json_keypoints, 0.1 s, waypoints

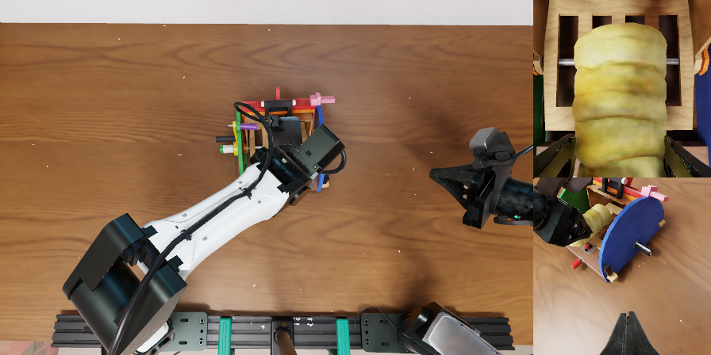R 255 -244 232, 50 69 -52, 72 -67 -20, 0. L 325 4 98, 50 3 -87, 5 -100 0, 49. Camera 63 34 786, 32 0 -95, 1 -100 0
{"right": {"points": [195.7, -327.3, 294.7, 248.2, -237.8, 233.7, 262.6, -251.1, 229.7]}, "left": {"points": [265.5, 0.6, 201.9, 326.9, -30.4, 97.7, 323.3, 38.2, 97.8]}}

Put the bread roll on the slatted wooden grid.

{"right": {"points": [196.5, -327.0, 295.0, 248.8, -237.5, 233.7, 263.2, -250.8, 229.7]}, "left": {"points": [281.5, 1.4, 199.5, 343.1, -27.1, 95.6, 339.4, 36.5, 95.4]}}
